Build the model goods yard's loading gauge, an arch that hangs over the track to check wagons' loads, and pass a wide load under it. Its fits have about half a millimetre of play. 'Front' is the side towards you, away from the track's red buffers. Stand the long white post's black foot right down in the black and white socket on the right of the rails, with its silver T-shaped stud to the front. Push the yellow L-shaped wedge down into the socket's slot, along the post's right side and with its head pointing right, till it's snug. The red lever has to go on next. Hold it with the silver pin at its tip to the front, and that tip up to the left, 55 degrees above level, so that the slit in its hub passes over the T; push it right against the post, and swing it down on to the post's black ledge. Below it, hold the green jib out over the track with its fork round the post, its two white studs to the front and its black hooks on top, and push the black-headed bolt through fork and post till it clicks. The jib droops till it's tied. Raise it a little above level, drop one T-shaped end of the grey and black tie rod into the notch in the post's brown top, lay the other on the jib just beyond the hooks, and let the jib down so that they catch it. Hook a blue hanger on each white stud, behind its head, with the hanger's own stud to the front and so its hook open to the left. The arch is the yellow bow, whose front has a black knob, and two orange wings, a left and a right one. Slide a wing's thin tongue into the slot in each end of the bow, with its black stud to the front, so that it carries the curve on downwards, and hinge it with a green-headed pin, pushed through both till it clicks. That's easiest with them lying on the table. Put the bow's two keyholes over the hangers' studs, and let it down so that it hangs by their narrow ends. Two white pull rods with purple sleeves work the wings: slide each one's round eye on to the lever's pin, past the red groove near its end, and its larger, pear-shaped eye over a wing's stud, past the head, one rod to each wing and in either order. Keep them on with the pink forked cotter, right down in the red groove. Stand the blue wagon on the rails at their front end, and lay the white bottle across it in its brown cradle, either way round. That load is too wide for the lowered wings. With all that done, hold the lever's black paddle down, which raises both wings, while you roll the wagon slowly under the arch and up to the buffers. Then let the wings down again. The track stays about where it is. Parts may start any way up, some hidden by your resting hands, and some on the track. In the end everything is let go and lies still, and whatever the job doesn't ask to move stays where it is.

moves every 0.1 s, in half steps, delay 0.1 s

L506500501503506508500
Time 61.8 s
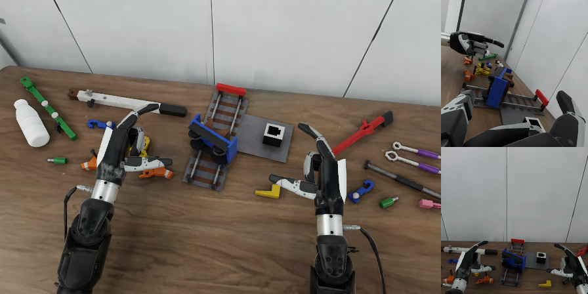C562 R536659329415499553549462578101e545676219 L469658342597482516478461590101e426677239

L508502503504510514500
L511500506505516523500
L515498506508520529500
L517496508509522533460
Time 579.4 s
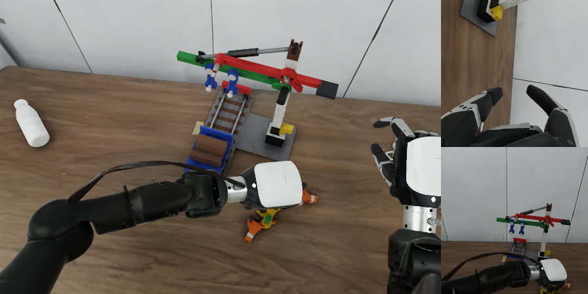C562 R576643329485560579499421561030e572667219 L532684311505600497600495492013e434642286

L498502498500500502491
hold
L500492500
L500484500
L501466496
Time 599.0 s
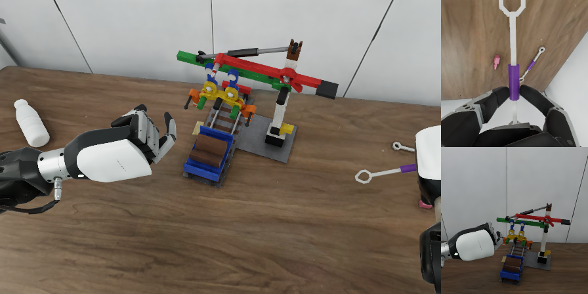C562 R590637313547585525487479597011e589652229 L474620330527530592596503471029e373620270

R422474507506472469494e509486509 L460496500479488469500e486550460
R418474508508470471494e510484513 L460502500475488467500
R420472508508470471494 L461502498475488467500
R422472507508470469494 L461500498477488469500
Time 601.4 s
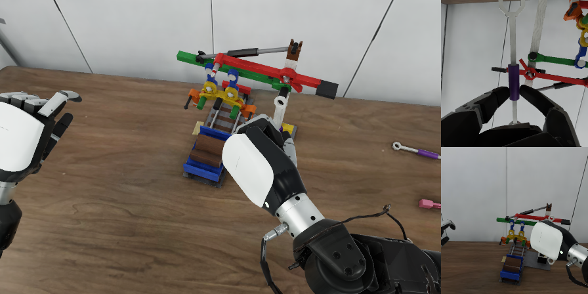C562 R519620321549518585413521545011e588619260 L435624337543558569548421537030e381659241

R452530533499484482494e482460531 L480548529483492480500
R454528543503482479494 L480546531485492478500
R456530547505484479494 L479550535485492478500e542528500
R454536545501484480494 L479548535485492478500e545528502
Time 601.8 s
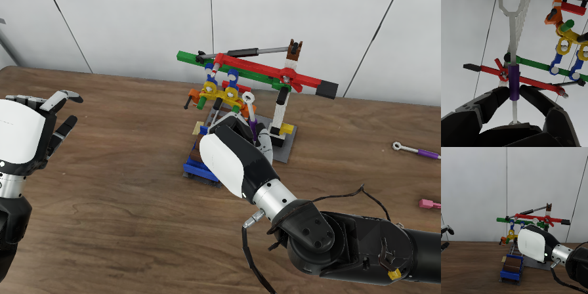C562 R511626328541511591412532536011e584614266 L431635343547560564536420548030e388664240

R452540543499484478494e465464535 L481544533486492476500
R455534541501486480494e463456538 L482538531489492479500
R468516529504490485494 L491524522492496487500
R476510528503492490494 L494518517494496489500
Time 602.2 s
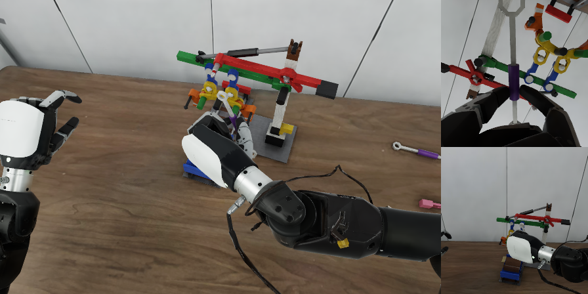C562 R504634335535506594415544529011e579611271 L427644348552560561524422557030e393667240

R478510527501492492494 L494516517494496489500
R482512527501492492494e480474517 L494518515494498489500
R485510522501494494494e482472515 L494512513495498491500
R489504520501496494494 L494508511497498492500e521508505
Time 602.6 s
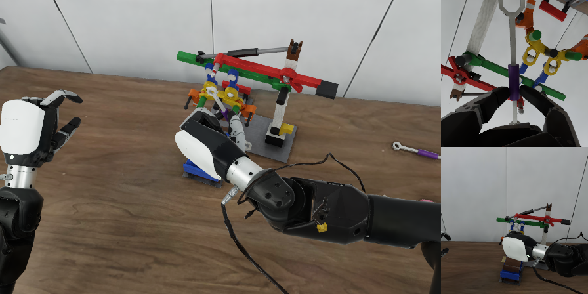C562 R501636339531504595416547525011e576608273 L426648351554560560519423561030e396668241

R490502512 L501502508e521508505
R491500509 L503500504
R494502511500496498494 L504498501
R496502515 L502496502
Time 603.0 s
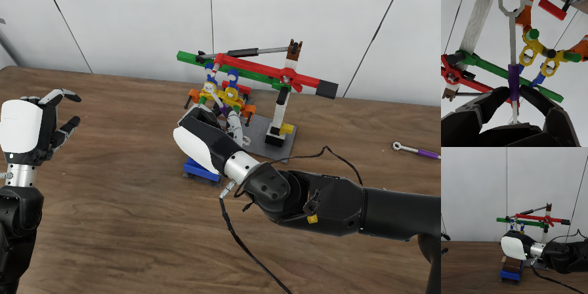C562 R500637341530504595416549524011e574606274 L425648352555558560516422561030e397669241

R498502516 L504498501
R498500512e495484505 L504498501
R497500505e495484505 L504498501
R494498503
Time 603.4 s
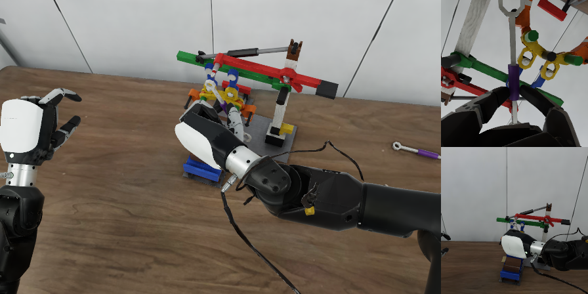C562 R500637344530504595416549524011e574605275 L426648352555558560516422561030e398669242

R496498501
R496498501
R496498499
R496500501
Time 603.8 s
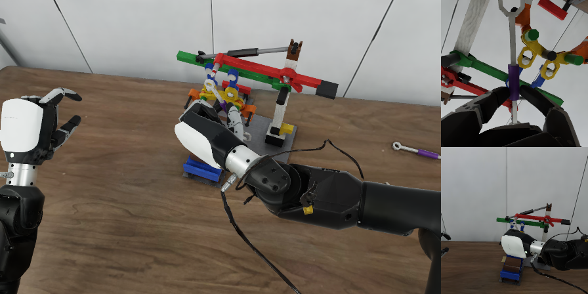C562 R500637344529504595416549524011e573604275 L426647352555558560516422560030e398669242

hold
hold
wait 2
R503498504
R505498509502498500494
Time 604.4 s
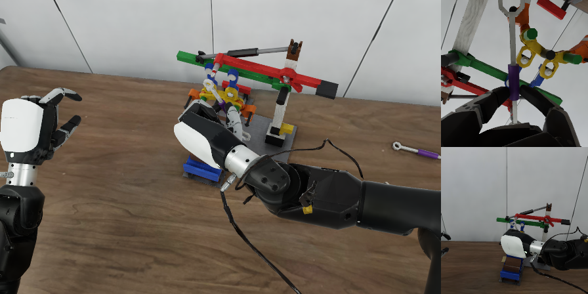C562 R500637344529504596416549523011e573604275 L426647352555558560516422561030e398669242

R505498509
R508500511
R508498513502500502494
R508498511
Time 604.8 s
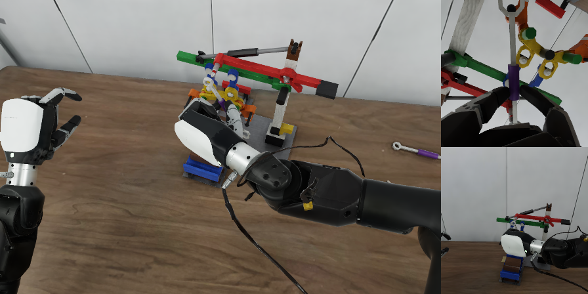C562 R500637346527504596415549522011e573604275 L426647352555558560516422561030e398669242

R507500505
R506500501
R504500501
R504500501
R504502501
R504502501
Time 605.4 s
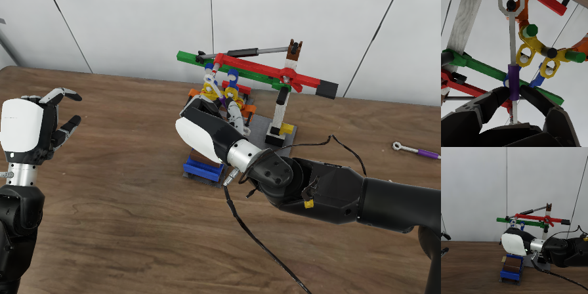C562 R500637347527503596415548523011e573604275 L426647352555558560516422561030e398669242

hold
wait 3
R500500502
R501500504
R501500508
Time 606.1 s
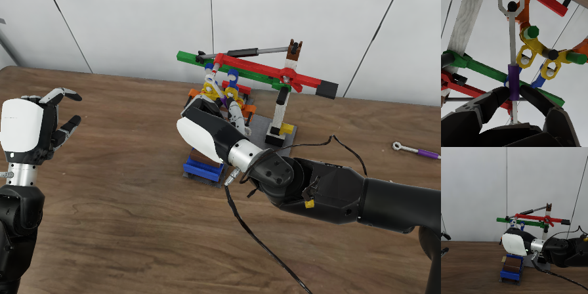C562 R501637347528503596415548523011e574604275 L426647352555558560516422561030e398669242

R501500508
R501500510
R503500510502498500494
R505498509
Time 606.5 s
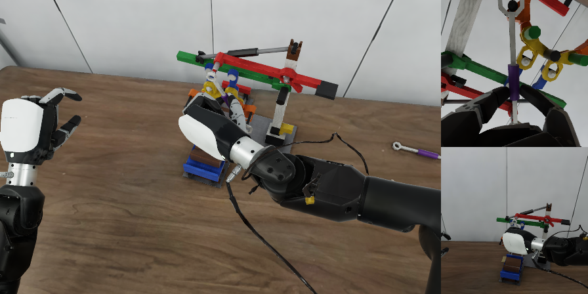C562 R501637348527503596415548523011e574604275 L426647352555558560516422561030e398669242

R503500508
R503500510
R504498514
R500500500
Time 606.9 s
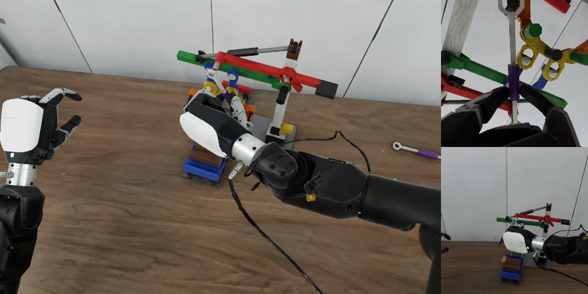C562 R501637350526502597415548522011e574604275 L426647352555558560516422561030e398669242

R500500500500500500494
hold
hold
hold
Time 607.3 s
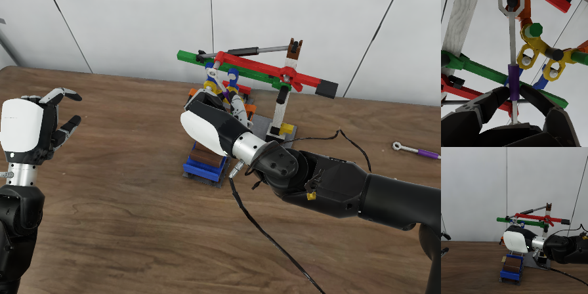C562 R502637350526502596415547522011e574604275 L426647352555558560516422561030e398669242

R497504494
R498506488
R498504486
R496502484
R498502486
R498502486
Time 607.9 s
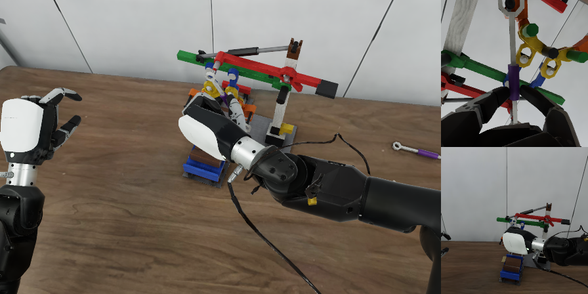C562 R500637348525502597414547521011e574605275 L426647352555558560516422561030e398669242

R498502486
R498502488
R501502492
R504502497
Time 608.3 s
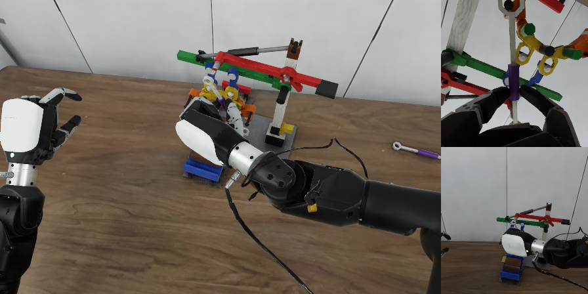C562 R499636345525502597414546521011e574605275 L426647352555558560516422561030e398669242

R504502499
R504502501
R504502501
R504502499
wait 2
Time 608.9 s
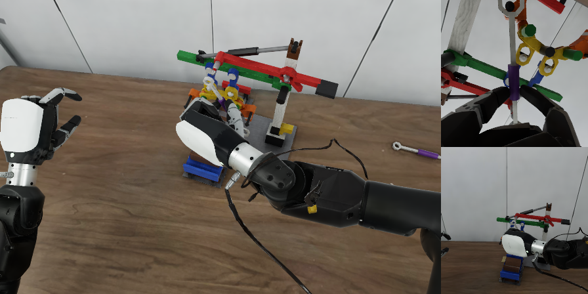C562 R500637345526502597414547522011e574605274 L426647352555558560516422561030e398669242

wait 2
R501500504
R501498506
R499498506498502498494
R499498506
R499496508
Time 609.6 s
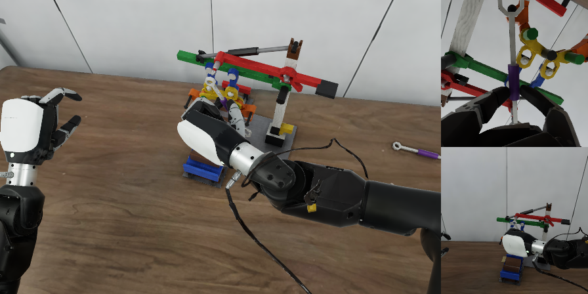C562 R501637346527503596415548522011e574605275 L426647352555558560516422561030e398669242

R497496508
R497496507
R495496505500500502494
R495496505
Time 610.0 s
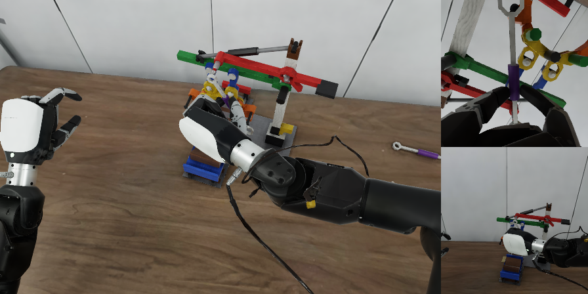C562 R502637347528502596416549523011e574605275 L426647352555558560516422561030e398669242

R494496503
R494498501
R494496501
R494496501
R494498501
R496496501
R496498501
hold
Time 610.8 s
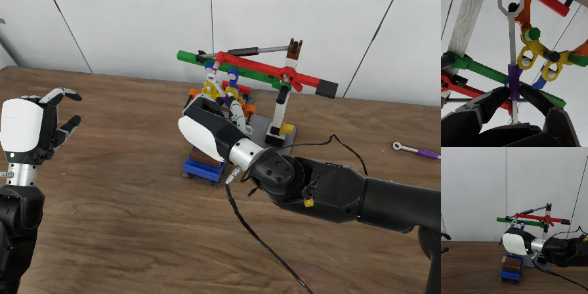C562 R501637348528502596416548523011e573605275 L426647352555558560516422561030e398669242

hold
hold
hold
R500498500502498500494
R500496502502498502494
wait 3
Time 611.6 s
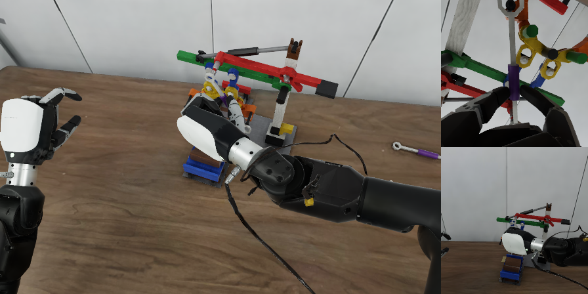C562 R500637348527502596415548523011e573605275 L426647352555558560516422561030e398669242

hold
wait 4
R500502502
R501502504
R503502508
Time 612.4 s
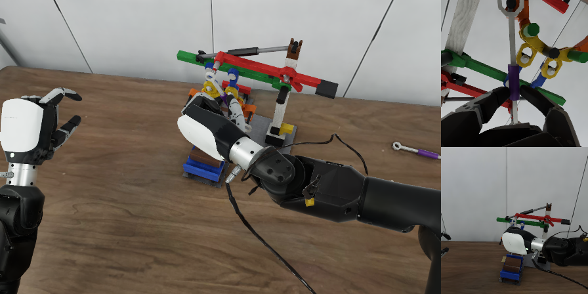C562 R501637348527502596415548523011e574605275 L426647352555558560516422561030e398669242

R501502508
R501500510
R501500510500500502494
R503500510
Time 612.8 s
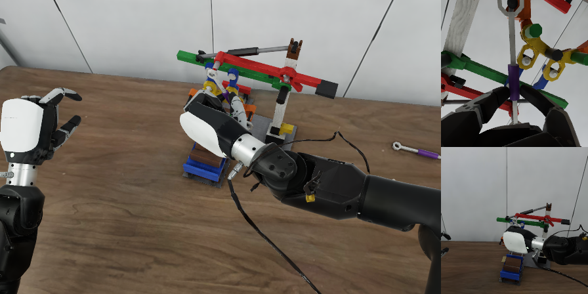C562 R502637350527502596415547523011e574605275 L426647352555558560516422561030e398669242

R503502510
R504502512
R504500514
R502500514
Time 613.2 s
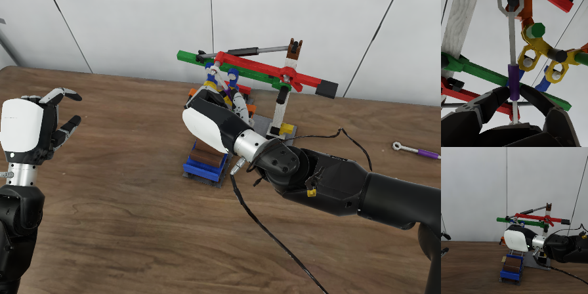C562 R503637352527502596415547523011e573605275 L426647352555558560516422561030e398669242

R504500516
R504502516
R504502516
R504502514500500502494
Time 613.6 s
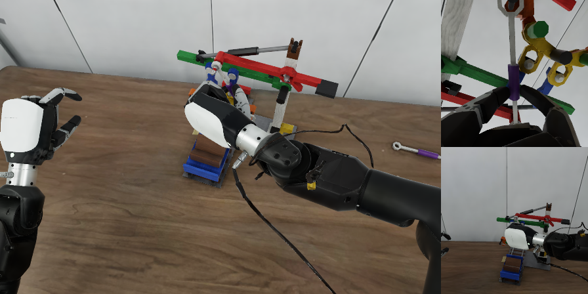C562 R503637355527502596414546523011e573605275 L426647352555558560516422561030e398669242

R504502512
R501502508
R501502504
R500500500
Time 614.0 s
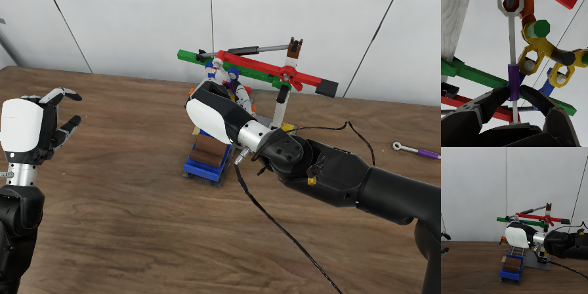C562 R504636356526502596414546522011e573605275 L426647352555558560516422561030e398669242

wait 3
R500502498500500500527
R499502496500500500527
R499504496500500500516
R499504494498498500505
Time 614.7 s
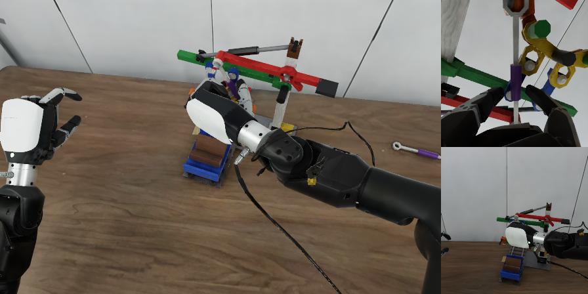C562 R504637356527502596414546523027e573605275 L426647352555558560516422561031e398669242

R498504488
R495504482
R492504473
R491506465
